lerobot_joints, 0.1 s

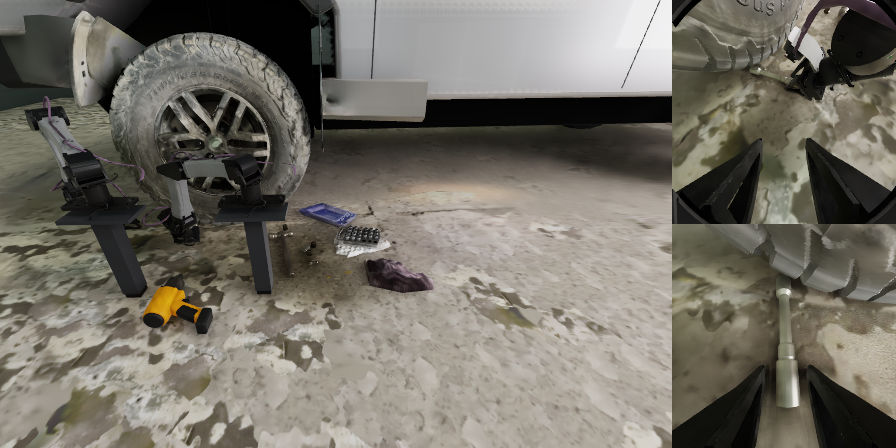R joints 61 190 107 30 35 37, 331 153 13, 75 14 -65, 18 -98 0, 42. L joints 47 156 57 -6 46 109, 250 319 137, 40 -62 -67, -84 -55 1, 45. Camera -878 -454 789, 86 -4 -51, -4 -100 0
{"right_j1.pos": 60.5, "right_j2.pos": 190.2, "right_j3.pos": 107.4, "right_j4.pos": 30.3, "right_j5.pos": 35.4, "right_j6.pos": 37.4, "right_grip.pos": 47, "left_j1.pos": 46.8, "left_j2.pos": 155.5, "left_j3.pos": 57.1, "left_j4.pos": -6.1, "left_j5.pos": 45.9, "left_j6.pos": 109.1, "left_grip.pos": 50}

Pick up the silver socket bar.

{"right_j1.pos": 60.3, "right_j2.pos": 191.3, "right_j3.pos": 108.7, "right_j4.pos": 29.6, "right_j5.pos": 35.1, "right_j6.pos": 37.3, "right_grip.pos": 46, "left_j1.pos": 46.8, "left_j2.pos": 155.5, "left_j3.pos": 57.1, "left_j4.pos": -6.1, "left_j5.pos": 45.9, "left_j6.pos": 109.1, "left_grip.pos": 50}
